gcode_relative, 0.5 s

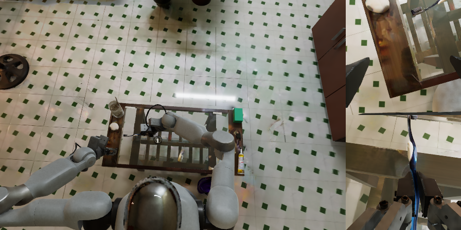R 446 166 49, -7 64 -77, 99 12 1, 9. L 332 327 173, 40 -12 -91, -29 -96 -1, 98. Camera 44 -40 1473, 36 0 -93, 3 -100 1

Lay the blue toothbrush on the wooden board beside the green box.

T1 G91 G1 X11.1 Y-78.7 Z10.3 A-0.1 B-0.2 C-11.3 S0.0
T2 G91 G1 X0.0 Y0.0 Z0.0 A0.0 B0.0 C0.0 S98.3
